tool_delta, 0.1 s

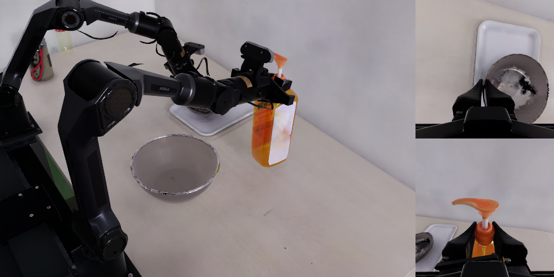R 169 498 825, 70 25 66, 69 0 -73, 34. L -48 700 1120, 32 93 16, 69 -12 -72, 8. Camera 763, 0 63 78, 100 -1 0

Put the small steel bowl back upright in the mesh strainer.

R500500500500500500466 L503539426494506503492
